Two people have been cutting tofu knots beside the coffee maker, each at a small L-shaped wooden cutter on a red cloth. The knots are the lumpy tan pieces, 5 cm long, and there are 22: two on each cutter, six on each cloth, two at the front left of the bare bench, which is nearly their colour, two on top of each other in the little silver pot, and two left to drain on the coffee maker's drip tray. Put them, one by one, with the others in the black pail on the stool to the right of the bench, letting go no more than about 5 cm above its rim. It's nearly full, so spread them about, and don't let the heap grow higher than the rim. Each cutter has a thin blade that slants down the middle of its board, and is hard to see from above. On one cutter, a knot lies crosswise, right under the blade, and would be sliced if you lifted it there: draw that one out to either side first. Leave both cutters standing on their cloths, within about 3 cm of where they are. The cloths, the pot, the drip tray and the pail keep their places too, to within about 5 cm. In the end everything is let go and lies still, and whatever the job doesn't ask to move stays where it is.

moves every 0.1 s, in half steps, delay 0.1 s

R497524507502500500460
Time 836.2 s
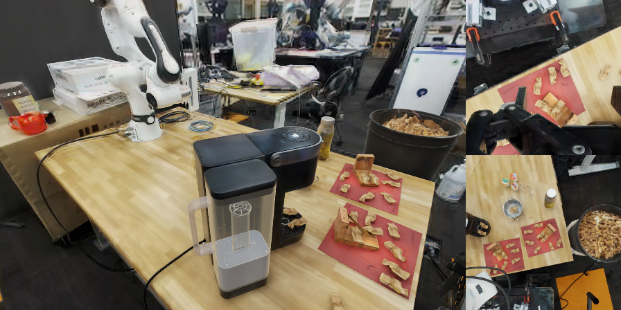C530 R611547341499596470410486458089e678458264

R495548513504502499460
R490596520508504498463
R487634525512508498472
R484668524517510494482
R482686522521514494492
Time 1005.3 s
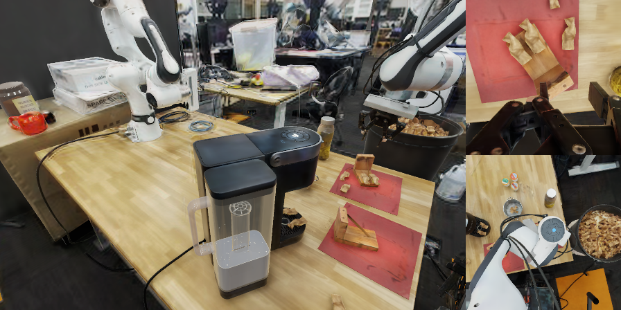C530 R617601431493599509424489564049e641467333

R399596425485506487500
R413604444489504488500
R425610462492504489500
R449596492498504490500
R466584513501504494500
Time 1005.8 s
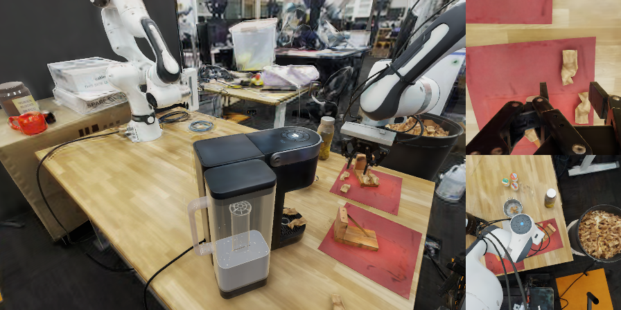C530 R601618412498600498424500565049e633471334

R478554531505504495500
R482530542505504497500
R481514547506504499500
R481506547508504498500
R481506545506504499500
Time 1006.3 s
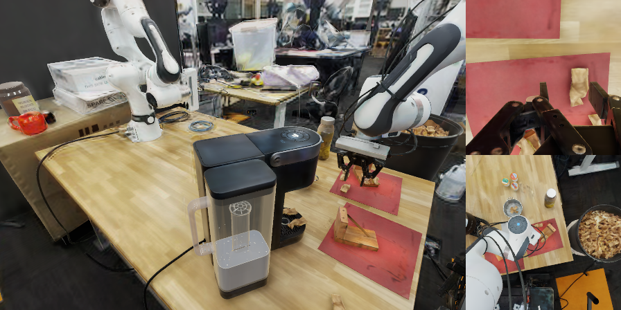C530 R601624411499600497424501565049e629475338

R482508542506504499500
R484508540506502499500
R488508531
R492504522
R496500511
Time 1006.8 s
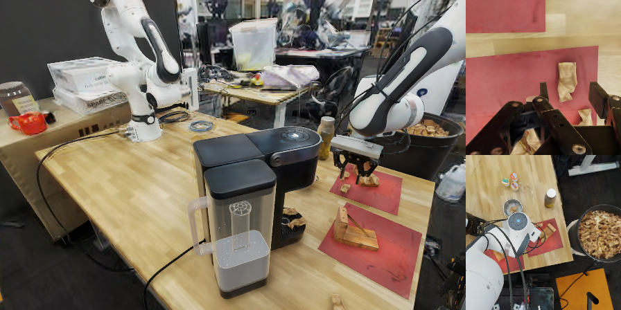C530 R599625416500600499425500566049e628476339

R499498504
R500494498
R501494496
R503496495
R503496495
R503496495
R503496495
R503496495
R503496495
R503496495
R503496495
R503496495
R501496496
R501496496
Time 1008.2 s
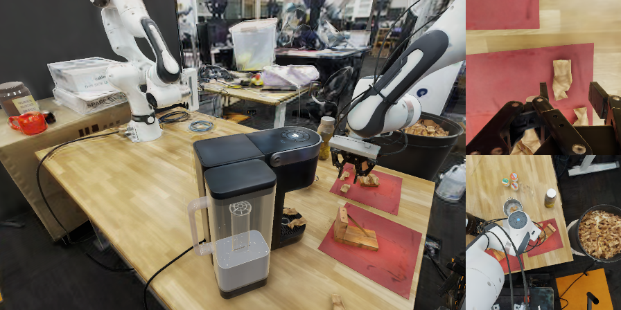C530 R598625416500600500425500566049e628477340

R502496498
hold
hold
hold
hold
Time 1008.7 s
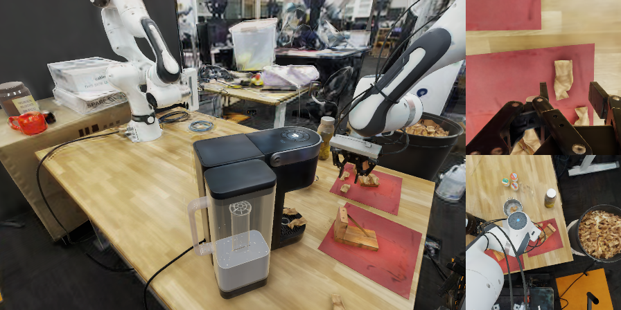C530 R599625416500600500425500566049e628477340

hold
R500526502
R500550502
R498566502
R496576503
R495562505
R492544510
R491526514
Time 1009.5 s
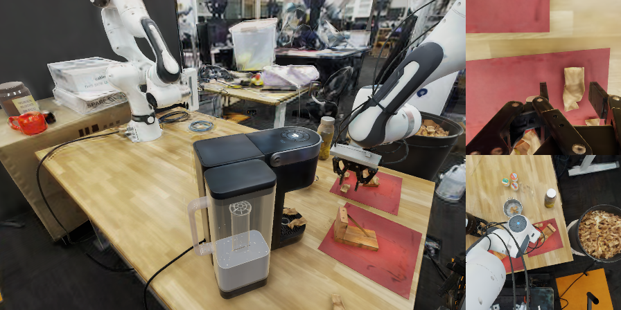C530 R600633414501600500425501566049e626480342

R487516517
R487514517
R487514515
R490516512498502502460
R493514507498502502460
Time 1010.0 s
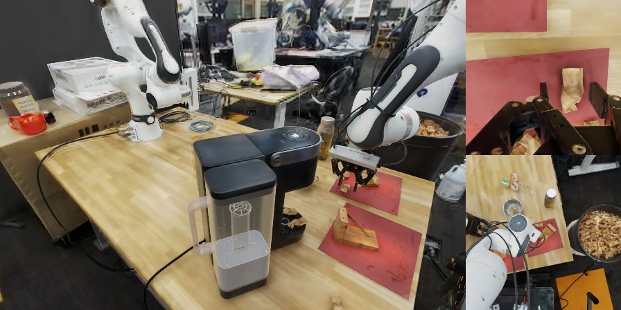C530 R599633416500600501425500566045e626482343

R496512503498500500460
R498506500498500500465
R498500498498500500474
R500496498500500500483
R501496496500500500484
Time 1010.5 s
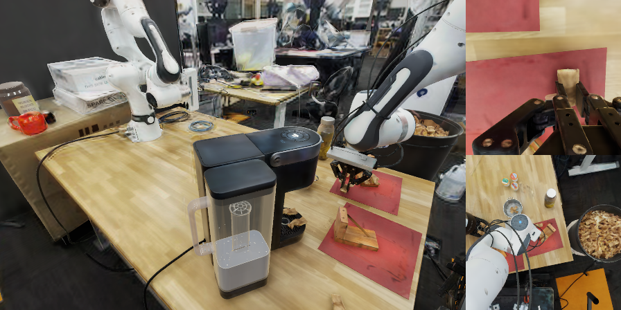C530 R598635417500600500425500567016e626483344

R501496496500500500484
R501496496500500500484
R501496496
R501496496
R501496496
R501496496
R501474496
R503450495
R515414505500498500490
R529386512
R564366532502494500490
R592360549504492501490
